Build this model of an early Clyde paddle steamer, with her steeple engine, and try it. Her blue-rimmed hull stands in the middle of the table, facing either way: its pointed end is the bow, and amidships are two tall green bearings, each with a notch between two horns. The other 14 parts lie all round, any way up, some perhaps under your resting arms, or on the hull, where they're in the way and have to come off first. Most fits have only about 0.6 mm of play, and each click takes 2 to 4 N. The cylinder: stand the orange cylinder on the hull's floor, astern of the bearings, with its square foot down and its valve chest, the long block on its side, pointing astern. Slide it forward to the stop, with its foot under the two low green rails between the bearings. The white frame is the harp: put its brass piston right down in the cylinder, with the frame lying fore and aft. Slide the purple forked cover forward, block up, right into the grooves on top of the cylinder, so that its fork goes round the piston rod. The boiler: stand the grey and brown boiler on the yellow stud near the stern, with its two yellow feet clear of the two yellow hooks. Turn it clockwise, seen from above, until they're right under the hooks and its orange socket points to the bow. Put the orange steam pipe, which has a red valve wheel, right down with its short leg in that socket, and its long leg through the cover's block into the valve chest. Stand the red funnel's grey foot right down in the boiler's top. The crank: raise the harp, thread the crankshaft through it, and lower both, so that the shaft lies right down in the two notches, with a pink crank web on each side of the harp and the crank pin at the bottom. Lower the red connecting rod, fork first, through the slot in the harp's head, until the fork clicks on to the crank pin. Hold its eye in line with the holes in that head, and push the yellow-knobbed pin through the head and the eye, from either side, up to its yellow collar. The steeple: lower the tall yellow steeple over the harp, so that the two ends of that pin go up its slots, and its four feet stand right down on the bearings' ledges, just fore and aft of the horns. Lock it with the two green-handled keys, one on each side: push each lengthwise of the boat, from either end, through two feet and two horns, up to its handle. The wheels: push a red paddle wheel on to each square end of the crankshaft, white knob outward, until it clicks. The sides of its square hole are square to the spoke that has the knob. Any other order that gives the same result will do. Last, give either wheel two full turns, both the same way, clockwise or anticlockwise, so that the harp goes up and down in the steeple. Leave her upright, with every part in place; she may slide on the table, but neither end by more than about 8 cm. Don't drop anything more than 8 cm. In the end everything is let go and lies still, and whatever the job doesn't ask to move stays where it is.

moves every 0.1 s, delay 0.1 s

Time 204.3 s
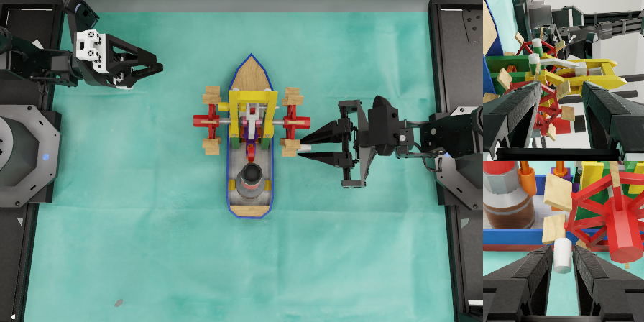C579 R525650284406535503503499600012 L461638319600494501494400493032

R500466510
R499471518
R498474524
R498481530
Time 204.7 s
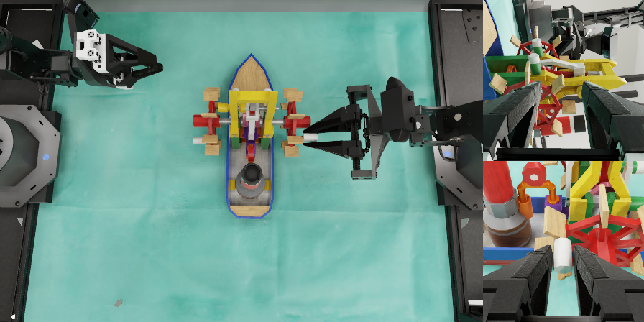C579 R526641288406535502502500600012 L461638319600494501494400493032

R497486534
R497496536
R498504536501501501504
R498514531500500501490
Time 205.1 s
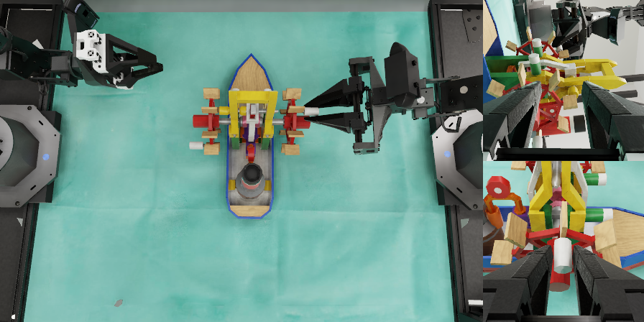C579 R527639300406534503503499600012 L461638319600494501494400493032

R497520526
R497524517500500501504
R497523510
R497518505
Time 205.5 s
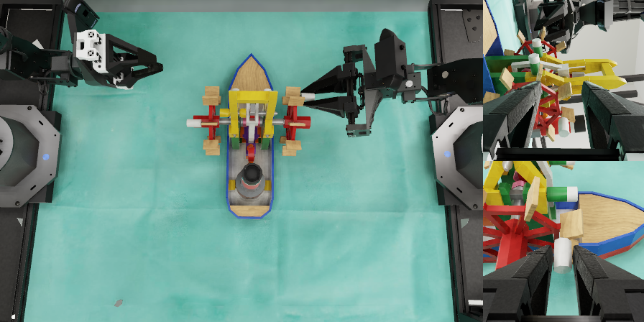C579 R527647307406534503503500600012 L461638319600494501494400493032

R497514501
R497511499
R497509498
R497507498
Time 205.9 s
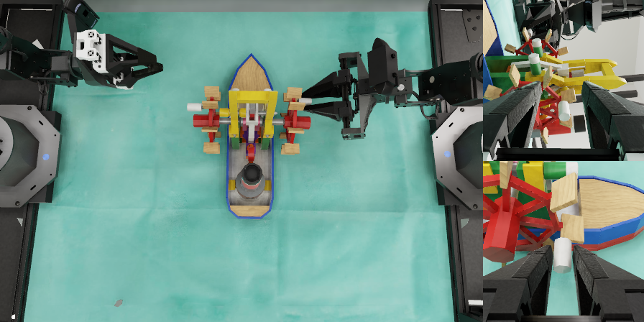C579 R526654306406534503503500600012 L461638319600494501494400493032

R498506497
R497503498
R498503498
R498504497
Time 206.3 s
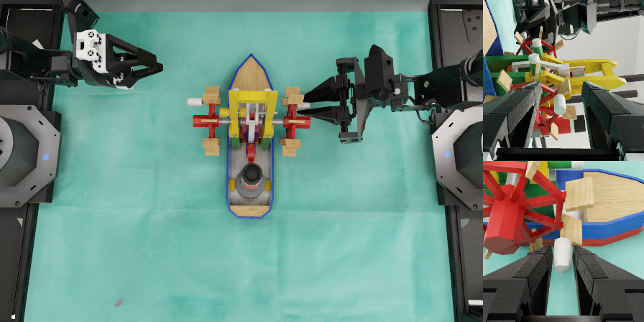C579 R526656305406534503503500600012 L461638319600494501494400493032

R498503497
R498501498
hold
hold
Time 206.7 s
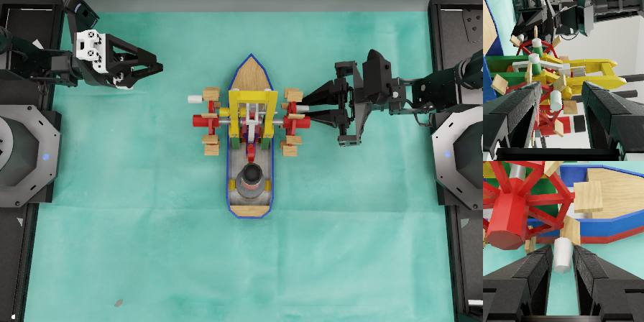C579 R526657305406534503503500600012 L461638319600494501494400493032

R499498501
R499498500
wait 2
R500499500500500500520
R500500500500500500520
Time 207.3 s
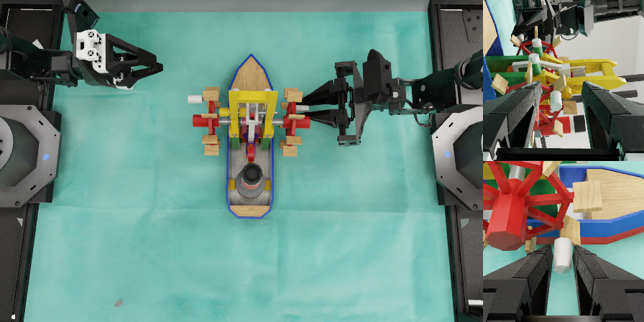C579 R526657305406534503503500600015 L461638319600494501494400493032

R501501499500500500512
hold
R504500499
R508501499
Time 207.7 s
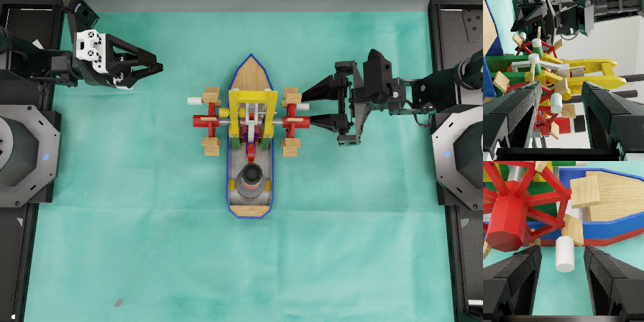C579 R526657305406533503503500600031 L461638319600494501494400493032

R517497500
R522493501
R518492502
R516484501
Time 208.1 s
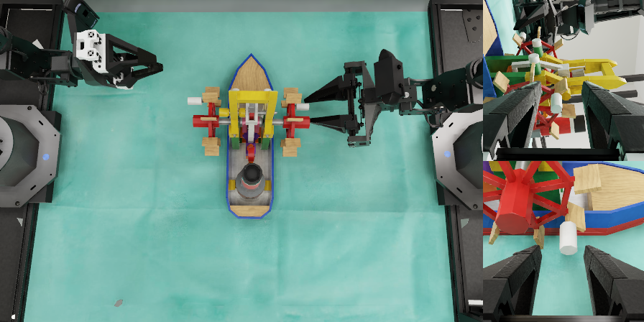C579 R531655304406533503503500600031 L461638319600494501494400493032

R518477500
R515478501
R511483501
R506492500
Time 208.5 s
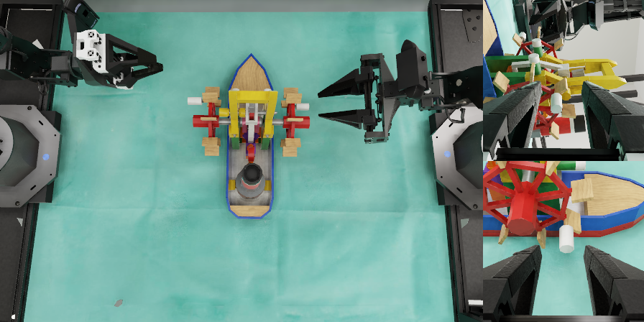C579 R536648304405533503502499600031 L461638319600494501494400493032

R504498501
R503502502
R502501502
R502501503
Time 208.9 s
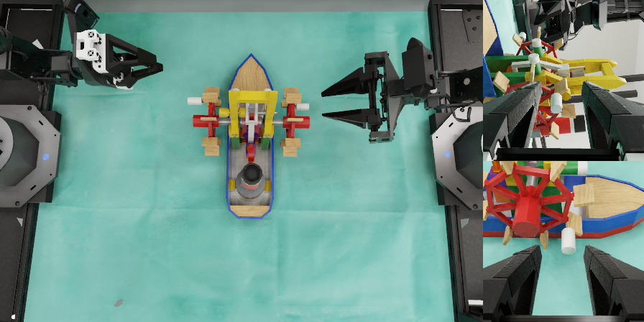C579 R536647304406533502502499600031 L461638319600494501494400493032

R501501502
hold
hold
hold
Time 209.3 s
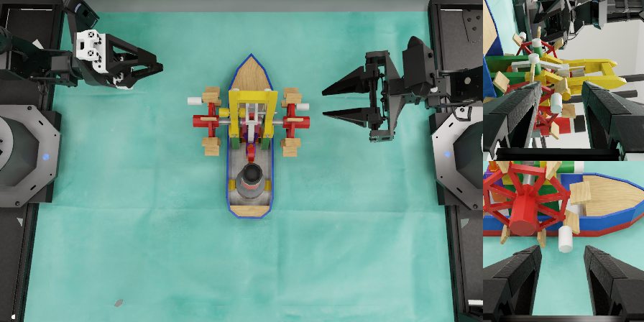C579 R537647304406533503503499600031 L461638319600494501494400493032

hold
hold
hold
hold
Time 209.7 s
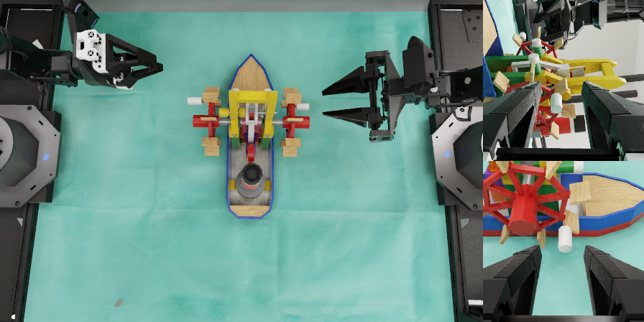C579 R537647304406533503503499600031 L461638319600494501494400493032

hold
hold
hold
hold
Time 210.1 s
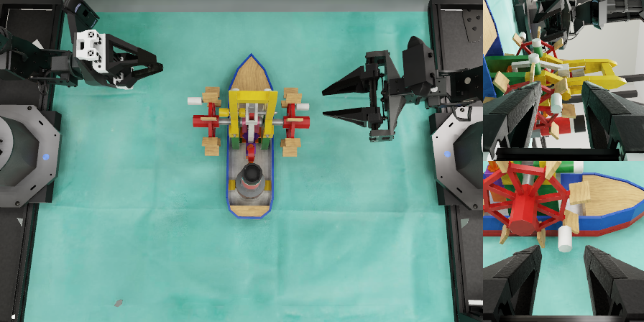C579 R537647304406533503503499600031 L461638319600494501494400493032

hold
hold
hold
hold
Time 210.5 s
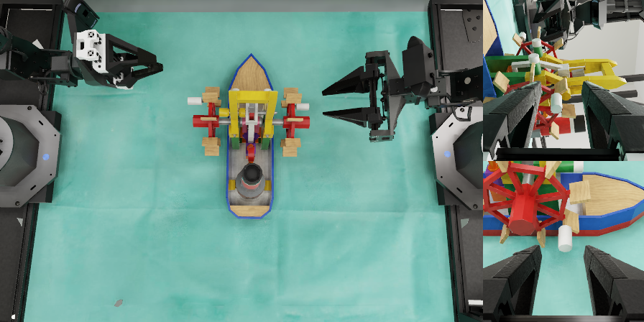C579 R537647304406533503503499600031 L461638319600494501494400493032

done
